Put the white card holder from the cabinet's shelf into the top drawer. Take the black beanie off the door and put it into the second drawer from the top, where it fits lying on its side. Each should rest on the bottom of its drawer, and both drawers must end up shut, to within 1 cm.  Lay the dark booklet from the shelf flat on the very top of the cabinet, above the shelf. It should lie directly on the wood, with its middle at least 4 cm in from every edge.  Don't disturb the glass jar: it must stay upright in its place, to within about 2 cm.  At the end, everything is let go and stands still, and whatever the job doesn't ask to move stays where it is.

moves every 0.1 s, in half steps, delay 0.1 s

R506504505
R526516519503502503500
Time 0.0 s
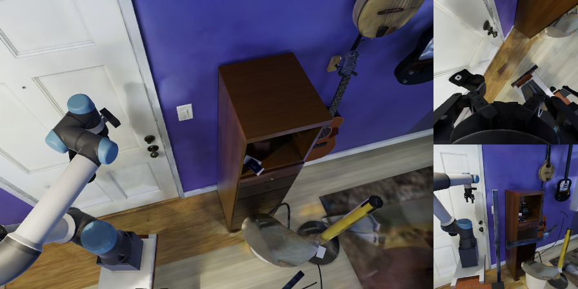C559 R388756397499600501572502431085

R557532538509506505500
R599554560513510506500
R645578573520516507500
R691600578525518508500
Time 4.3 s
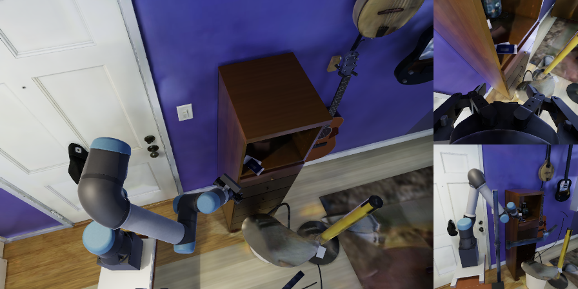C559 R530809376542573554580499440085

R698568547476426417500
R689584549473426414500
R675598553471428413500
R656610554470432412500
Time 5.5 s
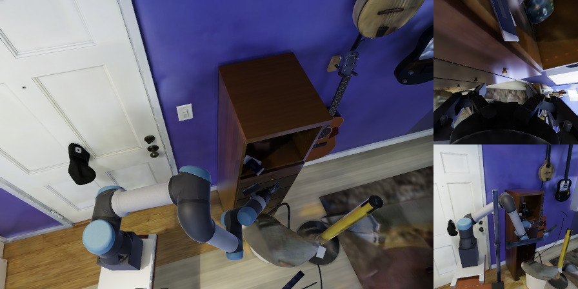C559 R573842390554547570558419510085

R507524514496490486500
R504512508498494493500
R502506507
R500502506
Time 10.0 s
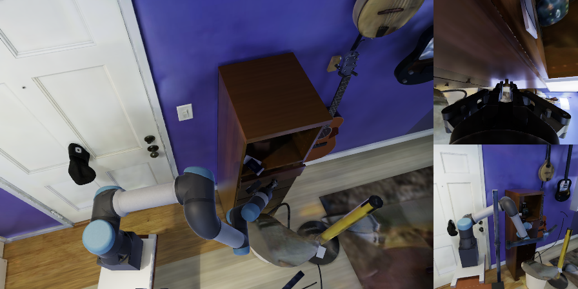C559 R578847396554546571552416514015

R510498451
R509498450
R510498448
R511498447
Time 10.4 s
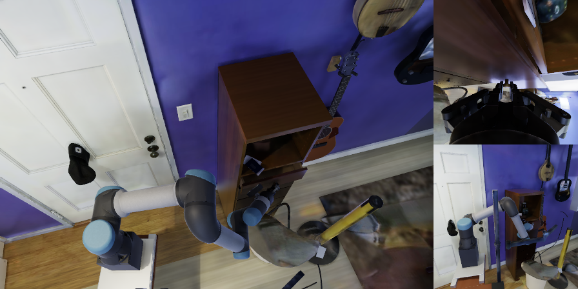C559 R580847390554546571552416514015

R507498454
R507498454
R509498452
R510498451
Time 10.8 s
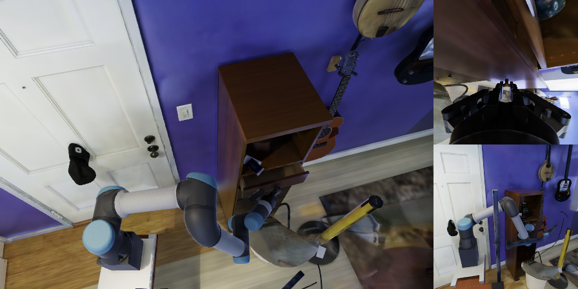C559 R581847386554546571552416514015

R510498448
R510498448
R511498447
R511498447
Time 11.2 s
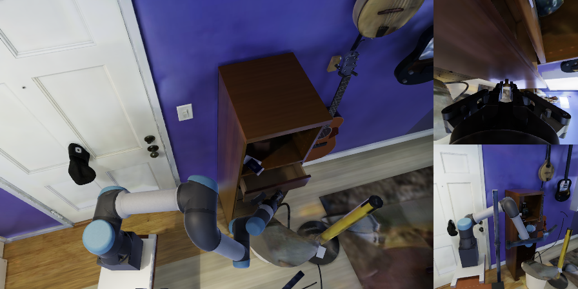C559 R582847380554546571552416515015

R511498447
R508498457
R508498457
R509498455
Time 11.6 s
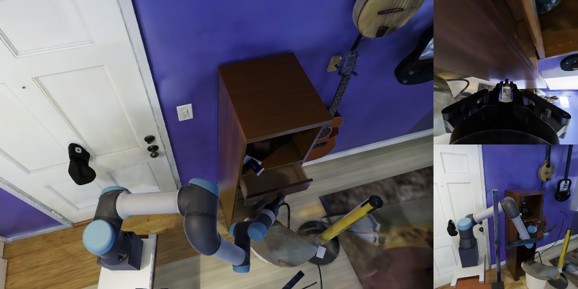C559 R584847375553546571552416515015

R509498452
R509498452
R507498454
R508498457
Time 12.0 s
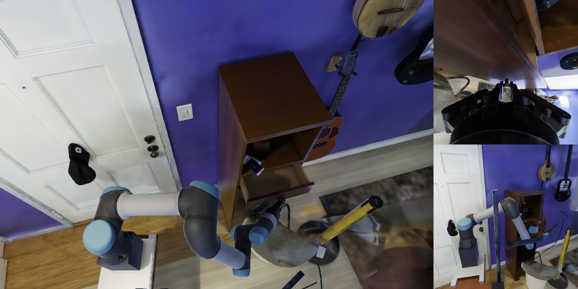C559 R585847371553546571552416515015

R508498460
R505498463
R506498465
R506498468
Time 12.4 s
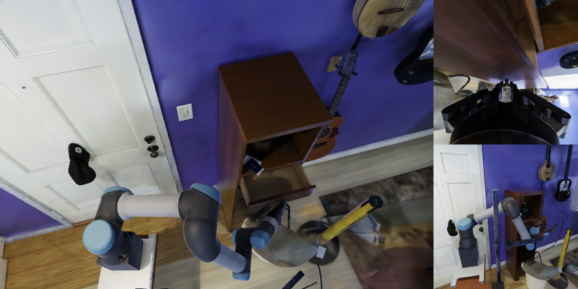C559 R586847366553546571552416515015

R505498470
R502498476
R504498477
R502498479
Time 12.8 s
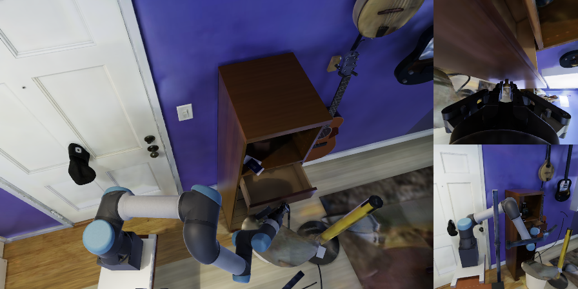C559 R586847364553546571552416515015

R502498479
R502498479
R502498479
R501498480
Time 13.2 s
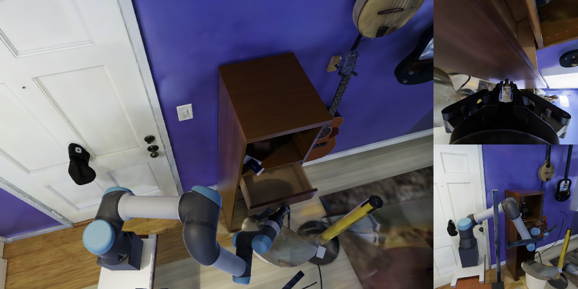C559 R587847363553546571552416515015

R503498481
R501498483
R501498483
R501498483
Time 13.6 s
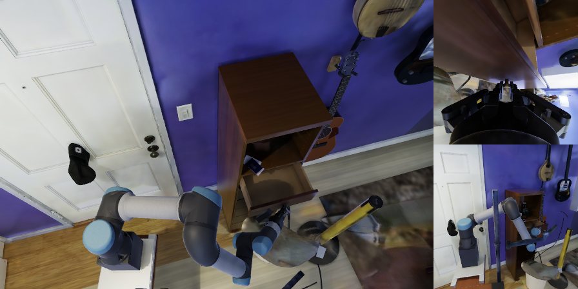C559 R587847362553546571552416515015

R501498483
R501498483
R501498483
R501498483
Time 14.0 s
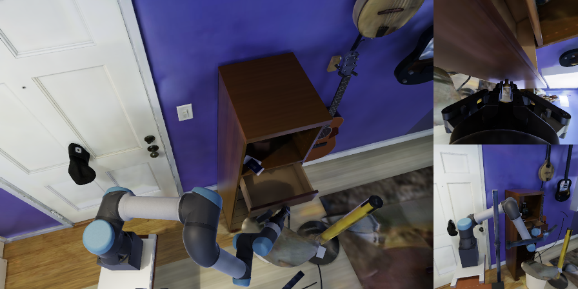C559 R587847361553546571552416515015

R501498483
R501498483
R500498484
R500498487
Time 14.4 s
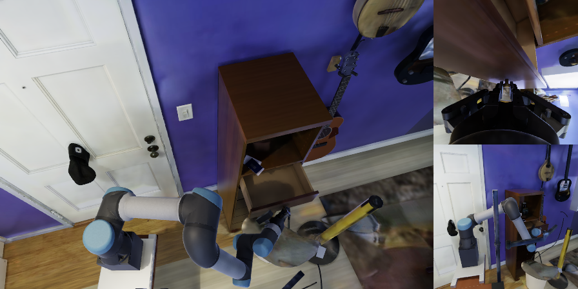C559 R588847360553546571552416515015

R499498489
R501498490
R501498490
R499498492
R499498492
R499498492
R499498492
R499498492
R499498492
R499498492
R499498492
R499498492
R499498492500502500540
R499498492500502500540
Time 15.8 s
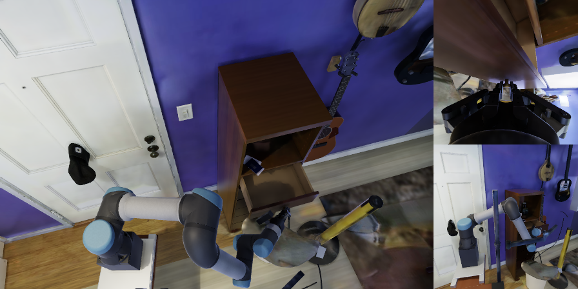C559 R588847359553546571552416515015

R499498492500502500540
R499498492500500500540
R499498492500500500533
R499496492500500500518
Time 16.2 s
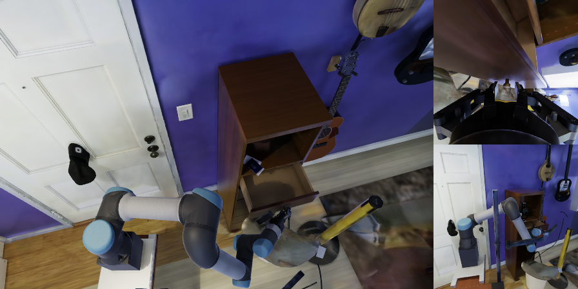C559 R588847359553546571553416514053

R500496494
R501494496
R501496498
R502496501
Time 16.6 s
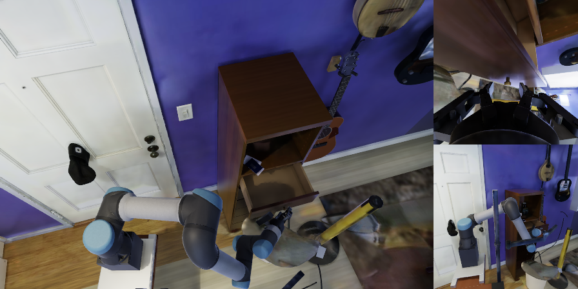C559 R587847358553546571553416514055

hold
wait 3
R497490497500500500506
R492480491500500500506
R488472487500500500506
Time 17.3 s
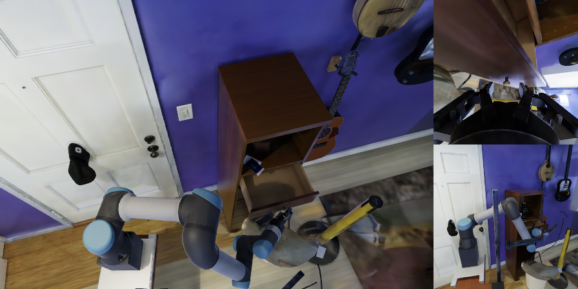C559 R587845358553546571553416514057

R487474484500500500506
R487470484
R487466484499498502500
R487462484
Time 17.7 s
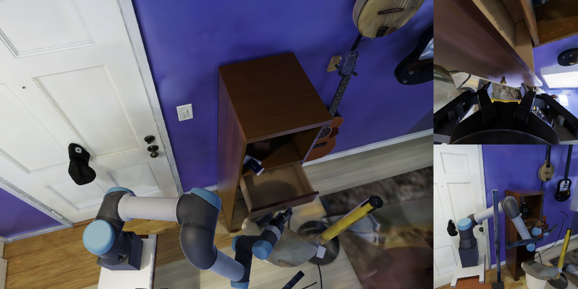C559 R586842356553546571553416515061

R487458484497496503500
R486456483
R484456484497496503500
R484458484
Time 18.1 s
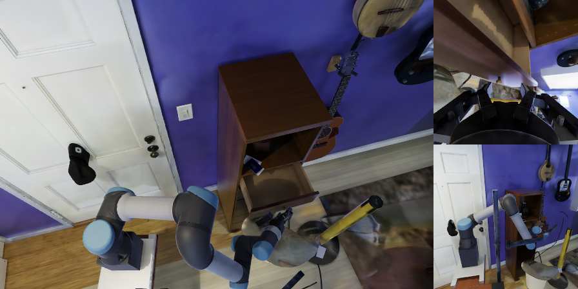C559 R585837355552547571553417516061

R488458487497492503509
R489456491495490503509
R492456494493488505509
R493454496492486506509
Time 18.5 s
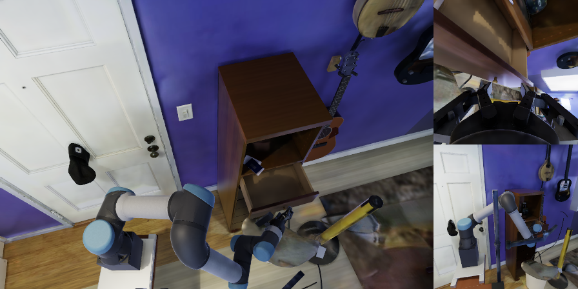C559 R583831354548549572553418520069

R493454496492484506500
R493456496492484506500
R494456498488480508500
R493454499485474511500
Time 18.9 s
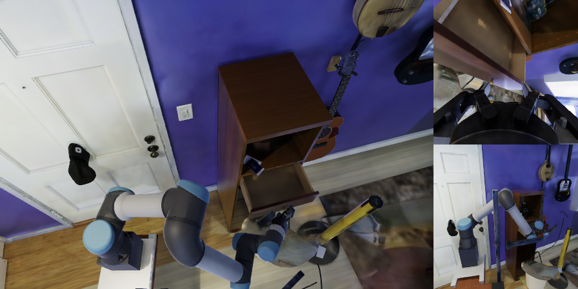C559 R582825354542553574554420527070

R494456500483472511500
R495456503480466514500
R493454505479462516500
R493460505480464514500
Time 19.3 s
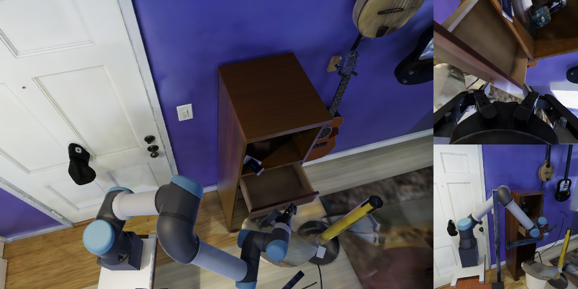C559 R582821353531560574554425538070

R493460505480464514500
R492460506480464514500
R495470506485472511500
R496478505489480507500
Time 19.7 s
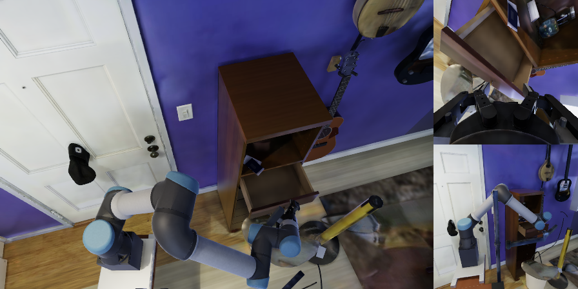C559 R582816354516567572552432552070

R496488505495488503500
R497494503497494500500
R497498503
hold
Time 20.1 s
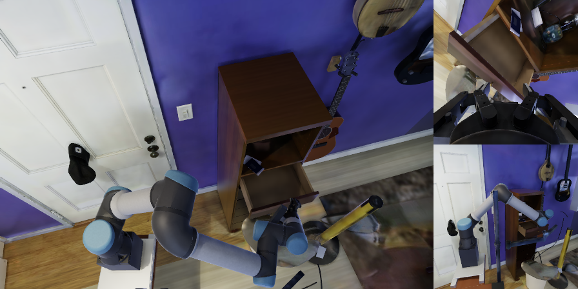C559 R581815354512569571550434556070

hold
R502500523499498502500
R508502577495490506500
R509504660490478512500
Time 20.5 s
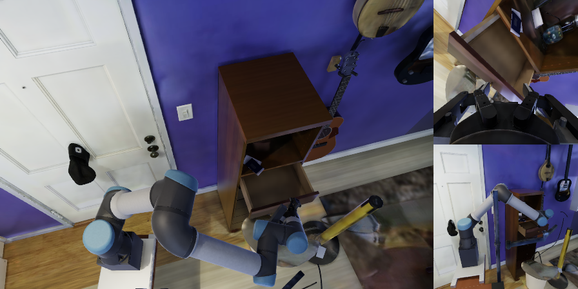C559 R582814357510570571550435557070

R501508753485466518500
R497510723486470517500
R474510785482464519500
R474510716486472514500
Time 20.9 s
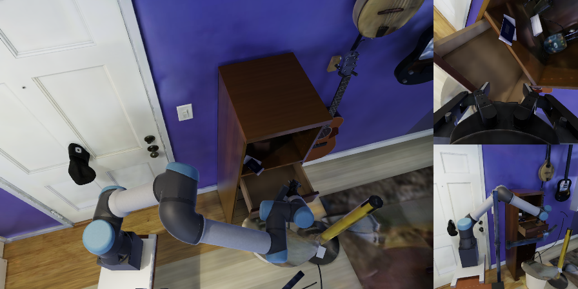C559 R582814382498574567546441566070

R445510773480466517500
R451512710484474513500
R420512759480468514500
R431512696485476511500
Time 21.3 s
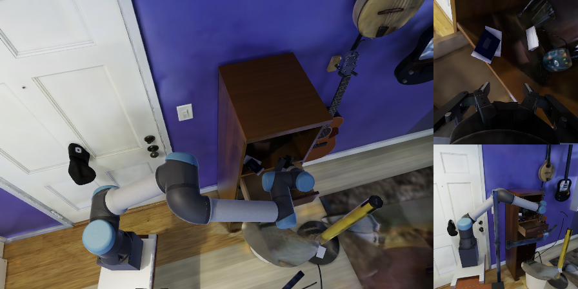C559 R577814411485578561540448576070

R406510727483470511500
R392510723481470510500
R399510694482474509500
R422510641486482507500
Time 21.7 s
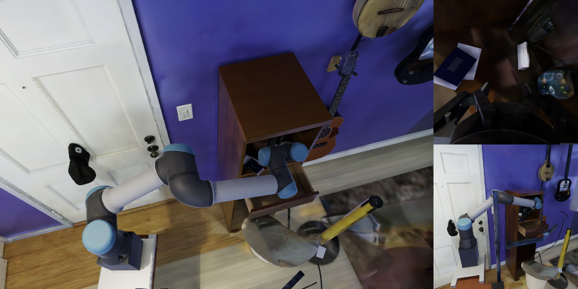C559 R564813440474582551530457585070

R449512588492490504500
R473512545495494503500
R488512521
R494512508
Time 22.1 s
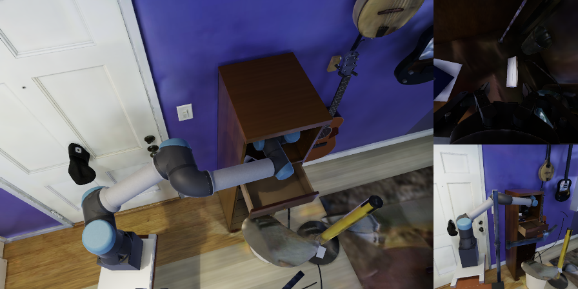C559 R560813448472583548528459587070

R497512503
R499512502
R500510500
R501506498
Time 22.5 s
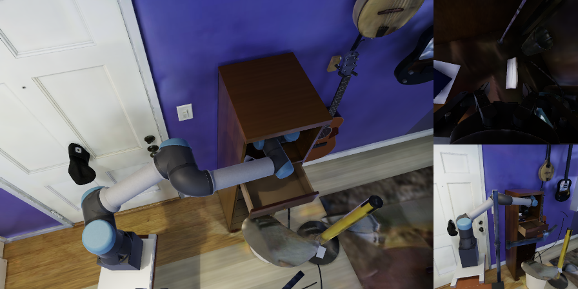C559 R559815449471583547528460587070

hold
hold
hold
hold
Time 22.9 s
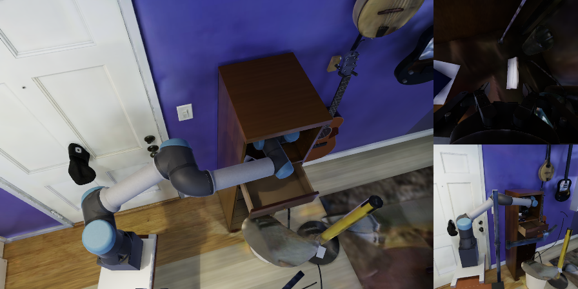C559 R559815449471583548528460587070

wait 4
R495502509
R489508517
R484512525
R477514533
R475516539
R474518541
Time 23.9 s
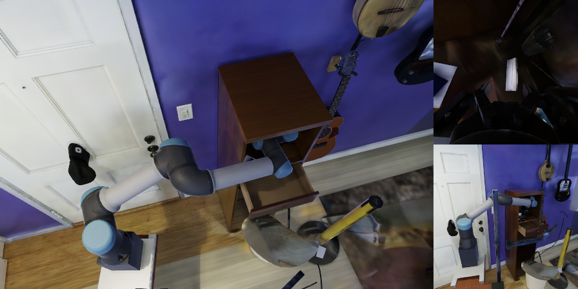C559 R558817452471583548528460587070

R472520542
R475520539
R475526536500500500480
R476530535500500500480
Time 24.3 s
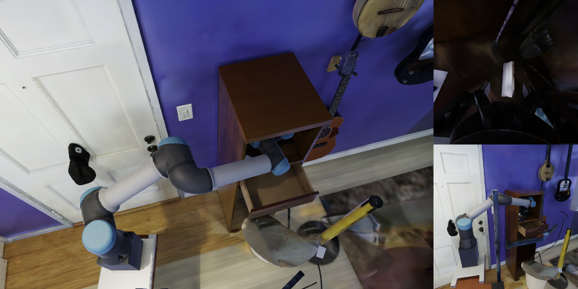C559 R555819456471583548528459587070

R478530529502500501466
R482530524502500501466
R486524517500500503477
R490518512499500502486
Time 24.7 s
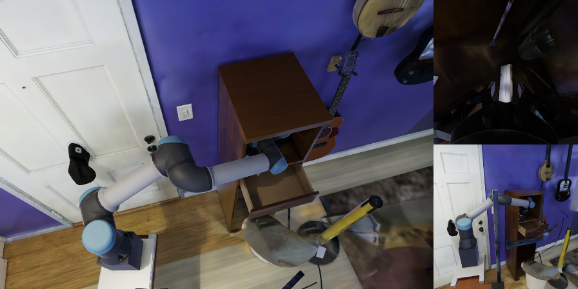C559 R554821458472583548528459587040

R491514508
R492510506
R492508506500498500464
R493508505500498500464
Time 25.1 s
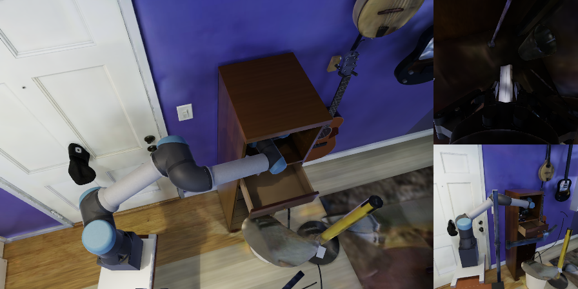C559 R553822459471583548529459587036

R493508505500498500464
R496506505
R497504503500500500476
R497502500499500502481
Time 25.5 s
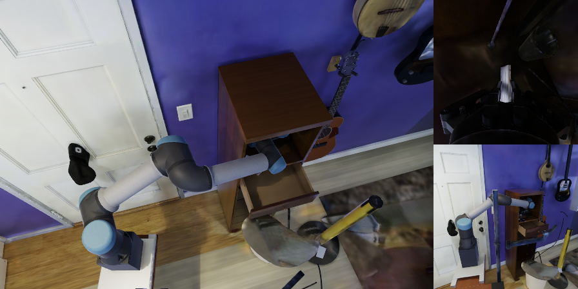C559 R553822459471583548528459587019

R497502500499500502481
R498502499499500502481
hold
hold
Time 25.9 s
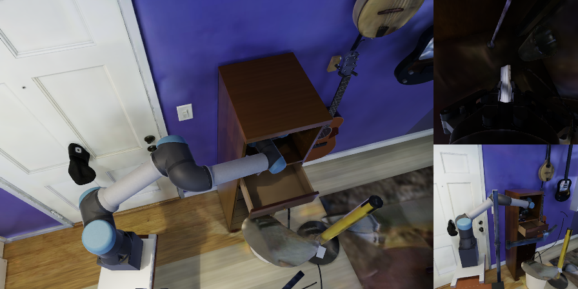C559 R553822459471583548528459587019

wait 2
R504494493
R506484487
R507484485
R512478479
R518470473
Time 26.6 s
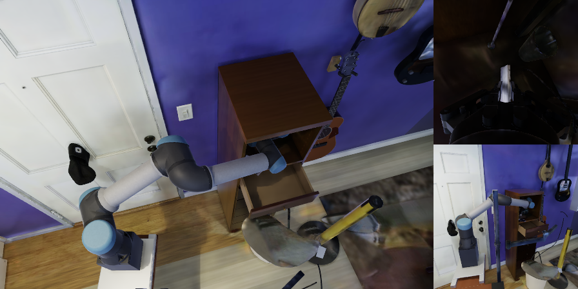C559 R553822459470583548528460587018

R523464467
R526460467
R527456465
R528456464
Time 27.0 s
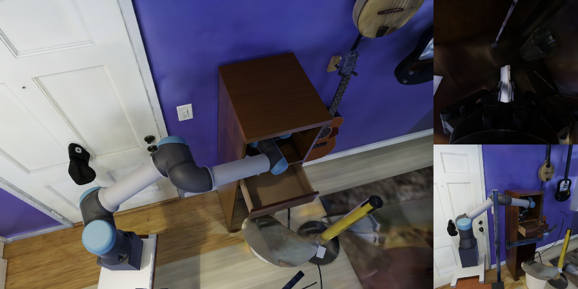C559 R554820456470583547528460587018

R523462470
R519468477
R514474483
R512478489
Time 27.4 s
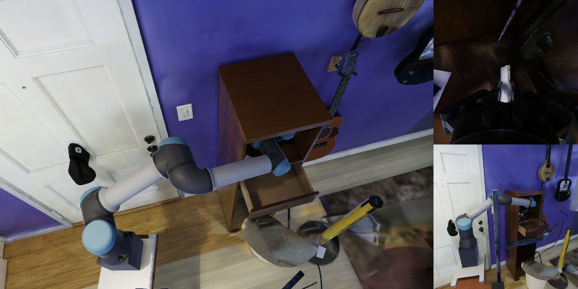C559 R556817453470583547528460587018

R511480491
R509482492
R508484494
R507488495
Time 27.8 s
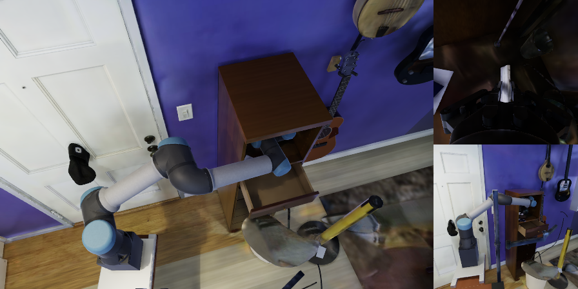C559 R557816452470583548528460587018

R504492498
hold
hold
hold
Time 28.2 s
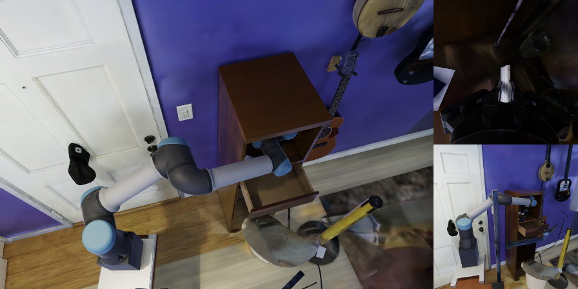C559 R557814452471583548528460587018

R499504502
R499504502
R497504500
R497504500
R497504500
R497504500
R499504502
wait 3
R533496449506508500490
R596484330515526497490
R646472210525544495490
R632470232524540494490
R596474290518532494490
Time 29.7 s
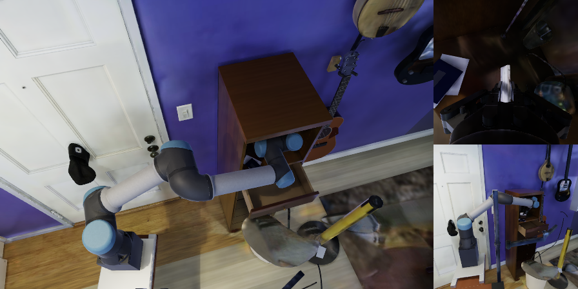C559 R571813427479579557539453579018

R574474314515528494490
R546480377511518496490
R531482414507512498490
R520486449504506498490
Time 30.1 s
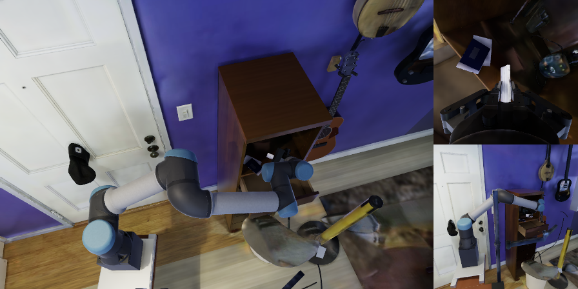C559 R577812412485577562544449574018

R510488472
R507490485
R505490491
R502492494
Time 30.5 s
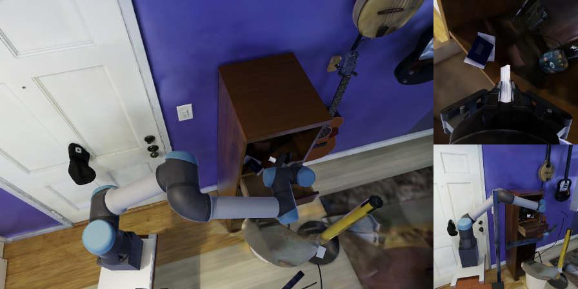C559 R578811408485576563545448573018

R501494496
R500496500
hold
hold
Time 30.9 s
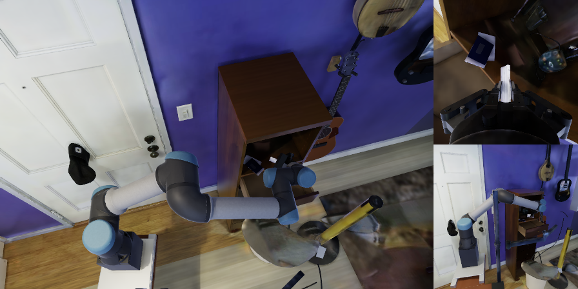C559 R578810408486576563545448573018

R507508480489506507490
R519522427466514521490
R526528373443522533490
R526530357436524538490
R517524384449520530490
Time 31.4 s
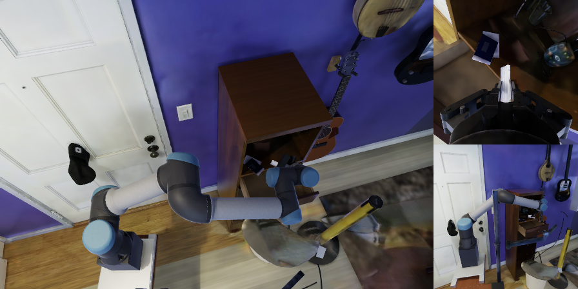C559 R581812397481585550555467577018

R510518420465514520490
R503514456480508512490
R502512479490504505490
R502512488495502503490
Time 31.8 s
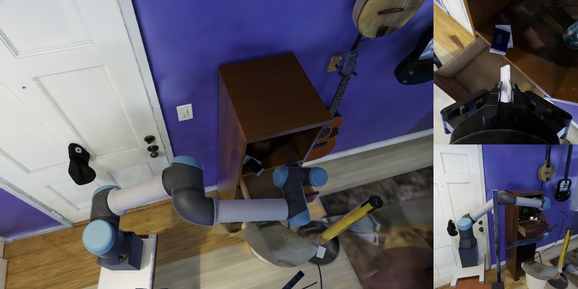C559 R582812390478588541560479577018

R501510496
R500510497
R501508498
R500504500
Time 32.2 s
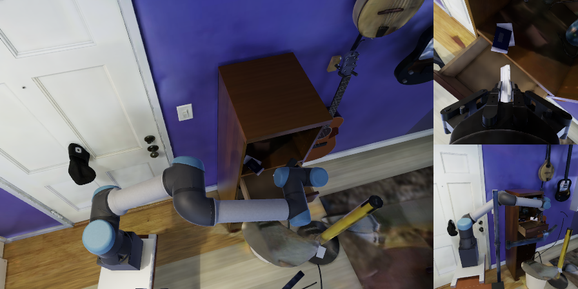C559 R582814389478589540561481577018

hold
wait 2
R499510504
R496522507
R495532509
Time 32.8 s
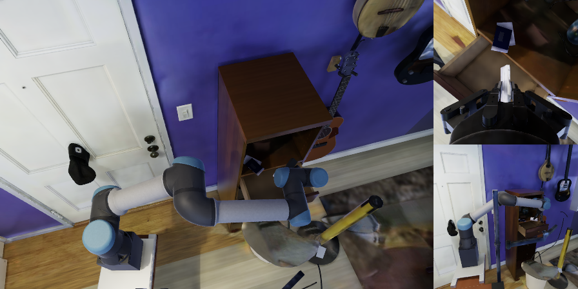C559 R582814389478589540561481577018

R495532509
R492538512
R493540515
R491544516
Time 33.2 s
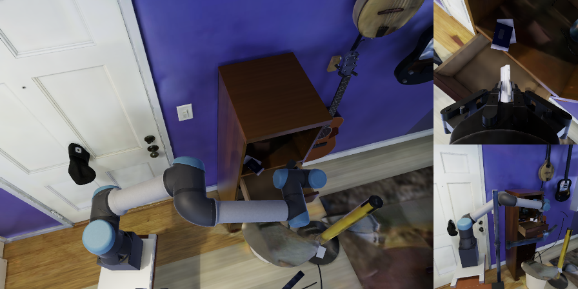C559 R582818389478589540561480577018

R491548516
R491550516
R490550518
R490550518
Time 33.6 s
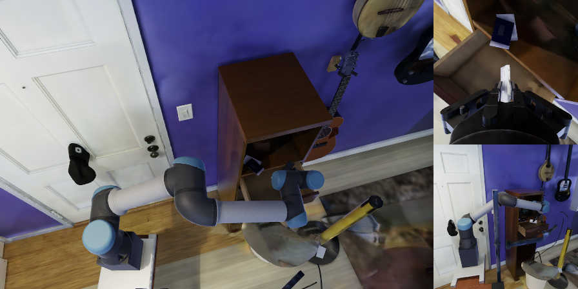C559 R581825390478589540561480577018

R490542515
R490542515
R490544515
R490546518
